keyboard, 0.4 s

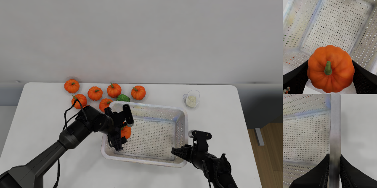R 184 824 226, -21 84 50, 95 29 -10, 14. L -64 786 281, 32 94 14, 32 3 -95, 72. Camera 1002, 1 87 50, 100 -2 0

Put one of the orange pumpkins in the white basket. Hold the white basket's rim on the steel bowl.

R> x14 L> d4 f42 s4 k5 e4 j3 x41
